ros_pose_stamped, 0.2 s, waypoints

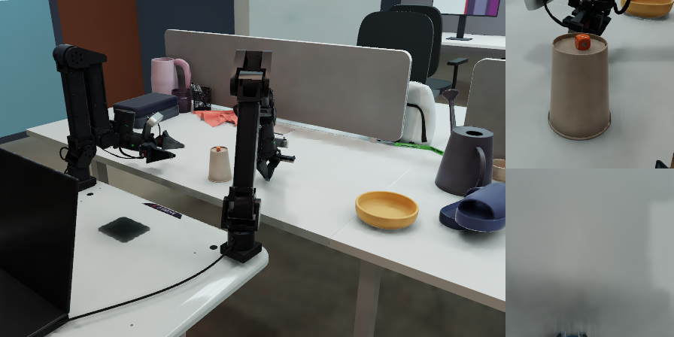R 362 -121 13, 20 4 -98, 21 -98 0, 10. L 228 132 83, 45 -88 -15, -89 -46 1, 83. Camera -687 -853 575, 74 56 -39, 60 -80 0
right_pose: {position: {x: 0.3616, y: -0.1207, z: 0.0126}, orientation: {x: -0.989, y: -0.103, z: -0.103, w: 0.009}}
right_gripper: {position: 0.0104}
left_pose: {position: {x: 0.2277, y: 0.1322, z: 0.0834}, orientation: {x: 0.650, y: -0.389, z: 0.555, w: 0.344}}
left_gripper: {position: 0.0829}

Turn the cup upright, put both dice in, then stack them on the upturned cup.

right_pose: {position: {x: 0.3589, y: -0.1206, z: 0.0238}, orientation: {x: -0.989, y: -0.107, z: -0.097, w: 0.008}}
right_gripper: {position: 0.0005}
left_pose: {position: {x: 0.2278, y: 0.1323, z: 0.0834}, orientation: {x: 0.649, y: -0.389, z: 0.556, w: 0.344}}
left_gripper: {position: 0.0843}
